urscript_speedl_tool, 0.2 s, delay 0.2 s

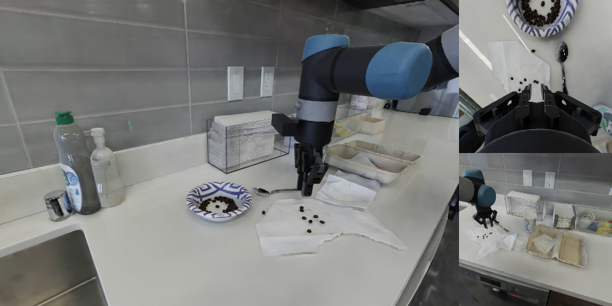R 175 254 455, 0 100 0, -5 0 100, 23. Camera 322, 0 36 93, 100 -1 0

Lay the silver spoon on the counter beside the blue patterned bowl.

speedl(in_tool([-0.002, -0.005, 0.002, 0.00, 0.00, 0.00]), a=5)
rq_move(185)
